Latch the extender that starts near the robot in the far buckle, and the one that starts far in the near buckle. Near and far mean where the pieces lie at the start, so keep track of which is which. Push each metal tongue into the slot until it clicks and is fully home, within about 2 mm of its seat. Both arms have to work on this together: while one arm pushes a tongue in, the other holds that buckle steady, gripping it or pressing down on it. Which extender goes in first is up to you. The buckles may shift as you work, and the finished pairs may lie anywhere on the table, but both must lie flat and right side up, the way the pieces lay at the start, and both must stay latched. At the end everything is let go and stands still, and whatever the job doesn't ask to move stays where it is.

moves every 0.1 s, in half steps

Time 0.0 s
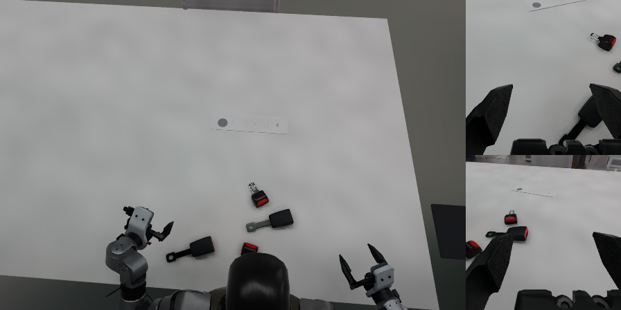C564 R587728293469524592595502531083e569735224 L454735316540556572589495454082e444731254

R491506508497500500490 L509510495499508501489
R484512515493498498490 L520522489497516503489
R459526536486496494494 L546550476493536507494
R440538551478494491500 L566570465490554512500
R416550568471490486500 L589594452488574517500e500492453
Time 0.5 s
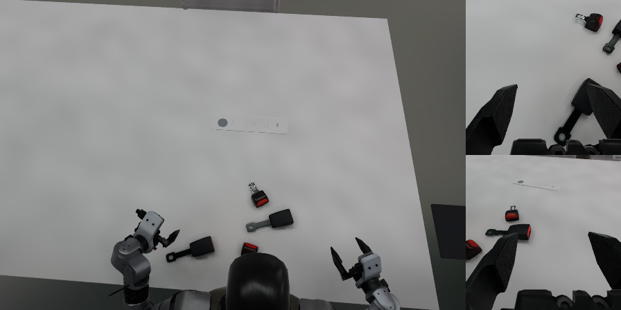C564 R580732300469533589595503532073e570736227 L461745311551563559577496437072e445732250

R407560576465490486500 L602606445489586521500e494484464
R400566581462490483500 L603602446492584518500
R400570578461492485500e539510614 L596592453497576517500
R402574573459492483500 L565570464498556516500
R399580571457490483500 L545550474498540513500
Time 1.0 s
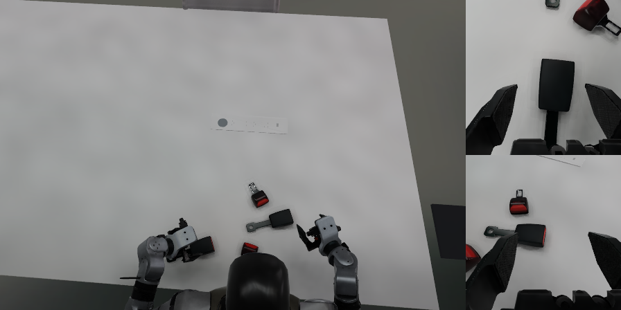C564 R559744319468556577592500538073e576738249 L478764300565572523535498406072e444731247

R400582569455490482500 L522524488501520507500
R402584568455492482500 L509510495501508504500e493490504
R398580563455488482500 Le490488501
R398576566457490483500 L503498500
R410570562464490482500 L506496500
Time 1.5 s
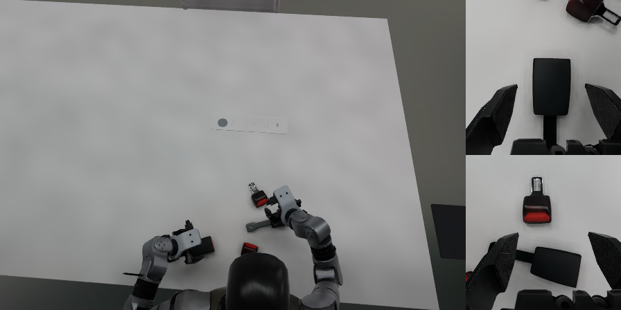C564 R537759336472579554589502545073e568734277 L479767299564575519530499405072e443730248

R425562560469494482500 L503496500
R455544548479496484500 L503496500
R469528534488498490500 L503496500
R488512519496500493500
R488498514
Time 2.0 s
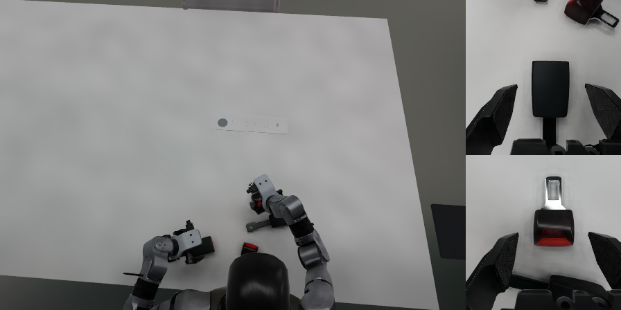C564 R529769343478589541589501546073e559727288 L480767299564574519530499404072e443729248

R494486511e503488509
R493482513506498500500e505488509
R490482510506496503500
R491484511506498500500
R495486510
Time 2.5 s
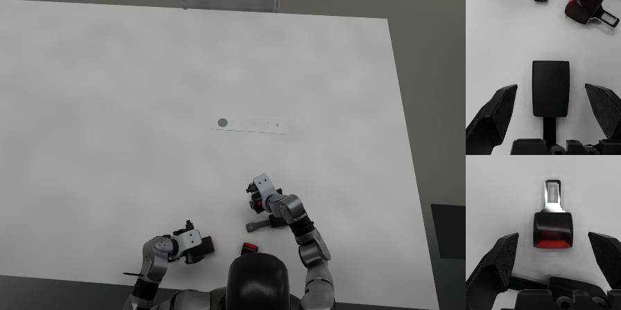C564 R529768344478588542589500546073e559726289 L480766299564574519530499404072e443729248

R496490507
R499496501
hold
hold
hold
